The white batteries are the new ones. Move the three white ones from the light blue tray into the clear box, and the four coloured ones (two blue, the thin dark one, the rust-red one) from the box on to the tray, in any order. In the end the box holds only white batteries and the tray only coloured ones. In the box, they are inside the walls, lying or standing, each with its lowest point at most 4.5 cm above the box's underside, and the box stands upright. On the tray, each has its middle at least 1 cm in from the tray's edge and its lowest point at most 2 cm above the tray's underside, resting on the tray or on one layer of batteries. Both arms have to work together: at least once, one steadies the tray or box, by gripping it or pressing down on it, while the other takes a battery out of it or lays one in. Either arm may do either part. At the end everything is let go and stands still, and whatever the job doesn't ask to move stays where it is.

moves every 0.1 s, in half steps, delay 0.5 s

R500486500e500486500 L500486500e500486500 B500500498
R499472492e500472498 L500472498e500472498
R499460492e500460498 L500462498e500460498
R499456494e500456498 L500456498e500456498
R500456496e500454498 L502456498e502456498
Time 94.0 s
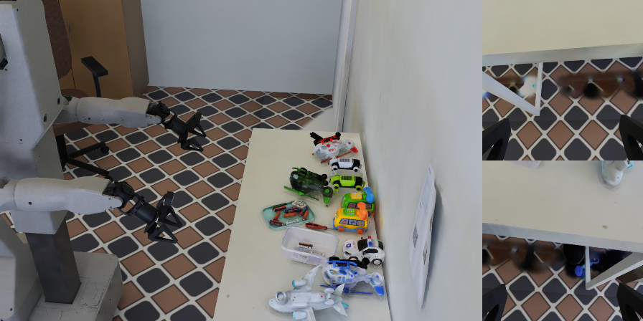C534 R452789568579560487494486401090e301760586 L463794710577564502491514401089e313760714 E500547

R500456496e500454498 L502456498e502456498
R500456496e500454498 L500456498e500456498
R500456496e500454498 L500456498e500456498
R500456496e500454498 L502456498e502456498
R500454496e500454500 L500456498e500456498
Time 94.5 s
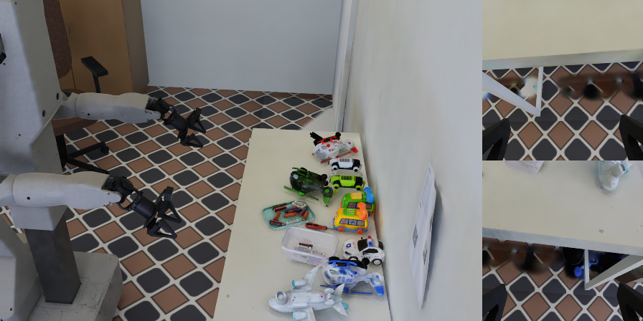C534 R452783568579560487494486401090e301755586 L463788710577564502491514401089e313755715 E500547

R500456498e500454500 L500456498e500456498
R500456498e500454500 L502456498e502456498
R500456498e500454498 L500456498e500456498
R500454498e500454500 L500456498e500456498
R500454498e500456500 L502456498e502456498
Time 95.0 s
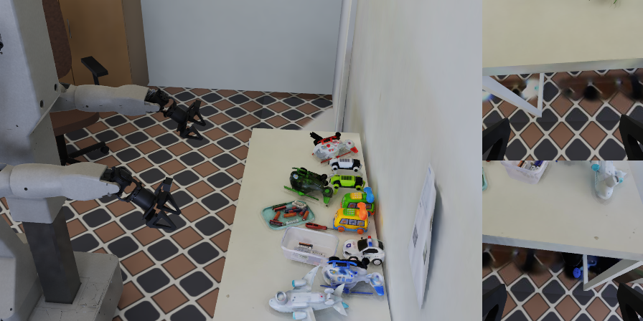C534 R452774568579560487494486401090e301746586 L463780710577564502491514401089e313746715 E500547

R500456498e500456500 L502456498e502456498
R498456498e498454500 L500456498e500454498
R500454498e500454498 L500456498e500454498
R500462498e500460500 L502462498e502460498
R498476498e500476500 L500476498e500476498
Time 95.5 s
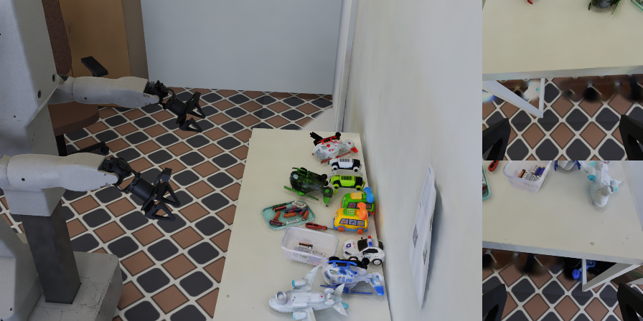C534 R452765568579560487494486401090e301737586 L463771710577564502491514401089e313737715 E500547

R498488500e498488500 L500488498e500488498
Re500496498 L500496498e502496500
Re500498498 Le500498498
Re500498500 Le502498498
hold
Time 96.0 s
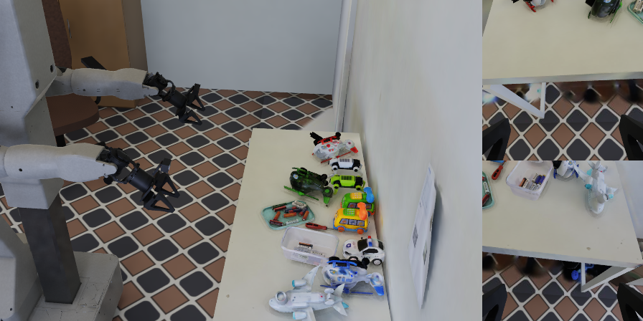C534 R452757568579560487494486401090e301729586 L463763710577564502491514401089e313729714 E500547

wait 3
B505498499
B509496499
B514494499
B517492499
B518491498
B518491498
B518491498
B518491498
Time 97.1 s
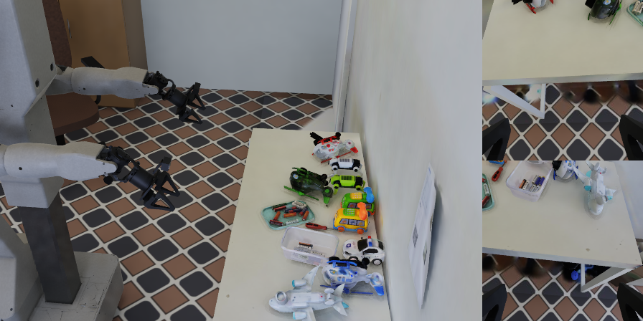C534 R453756568579560487494486401090e302728585 L464762709577564502491514401089e314728714 E500547

B518491498
B518491499
B518490499
B518490499
B518490498
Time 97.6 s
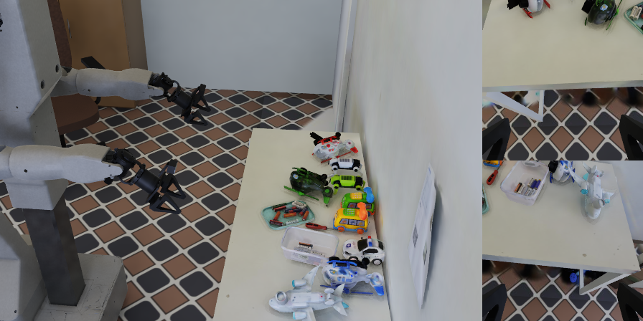C534 R458756564579560487494486401090e307728583 L469762706577564502490514401089e319728711 E500547

B518491498
B518491498
B518491498
B518491498
B518491498
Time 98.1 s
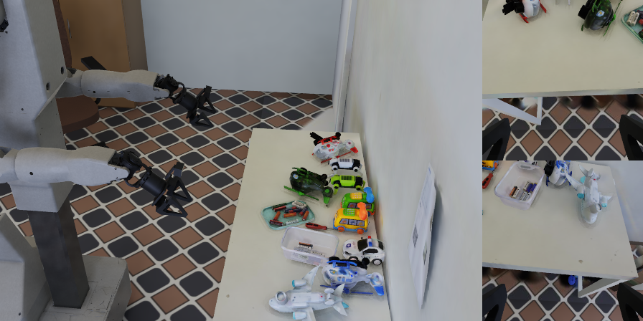C534 R463756561579560486493486401090e312728580 L475762702577564502490514402089e324728708 E500547

B518491499
B518491499
B518491499
B518490498
B518490498
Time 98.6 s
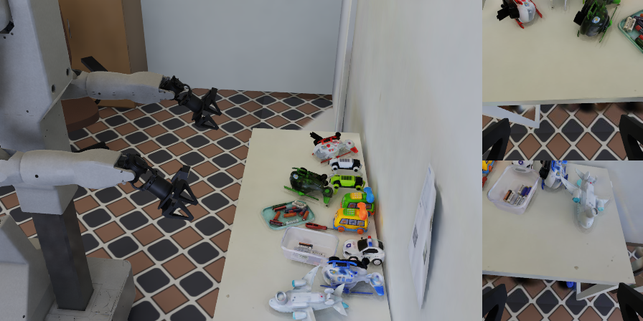C534 R468756557579560486493486401090e317728577 L480762698577564501490514402089e330728705 E500547

B518490498
B519491498
B519491499
B519491499
B518491498
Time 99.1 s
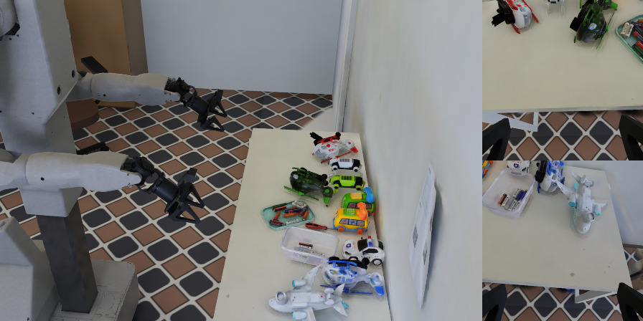C534 R473756553579560486493486401090e322728573 L486762695577564501489514402089e336728702 E500547

B518491498
B518491498
B518491498
B518491499
B518490499
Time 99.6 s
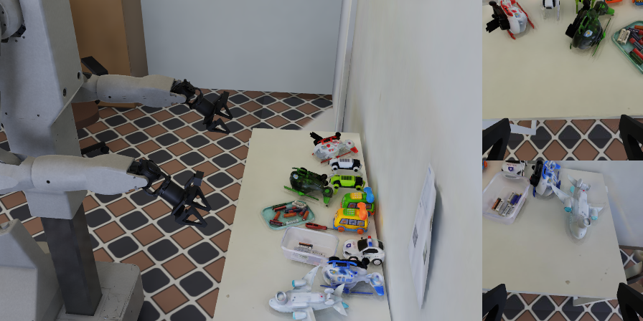C534 R478756549579560486492486401090e327728570 L491762691577564501489514402089e341728699 E500547

B518490498
B518490498
B518491498
B518491498
B518491499
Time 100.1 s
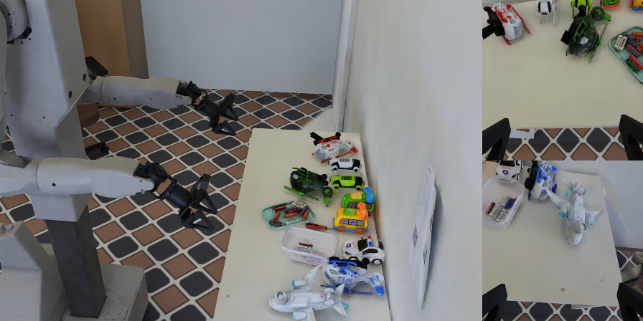C534 R483756546579560485492486401090e333728567 L497762687577564500489514402089e347728695 E500547

B518491499
B519491498
B519491498
B519491498
B518491498
